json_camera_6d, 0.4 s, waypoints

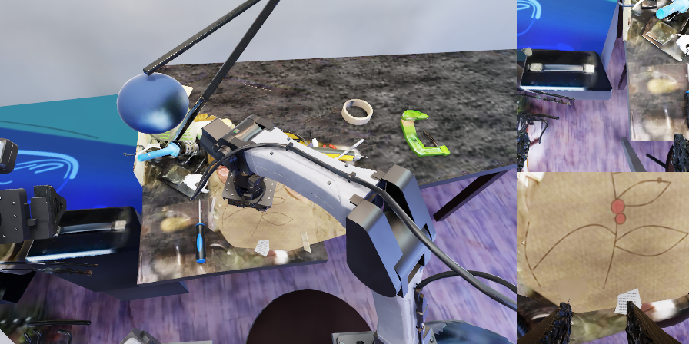R -14 74 677, 4 48 88, 97 18 -14, 37. L -343 53 438, -9 -4 99, 99 -6 9, 94. Camera 709, 0 -54 -84
{"right": {"position": [-0.014, 0.074, 0.677], "rotation": [0.224, -0.858, 0.462, 0.974, 0.178, -0.141], "gripper": 0.037}, "left": {"position": [-0.343, 0.053, 0.438], "rotation": [-0.057, -0.997, -0.046, 0.994, -0.061, 0.090], "gripper": 0.094}}

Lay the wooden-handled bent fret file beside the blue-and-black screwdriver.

{"right": {"position": [0.126, -0.027, 0.733], "rotation": [0.599, -0.760, 0.252, 0.786, 0.500, -0.364], "gripper": 0.037}, "left": {"position": [-0.343, 0.053, 0.438], "rotation": [-0.057, -0.997, -0.045, 0.994, -0.061, 0.090], "gripper": 0.094}}
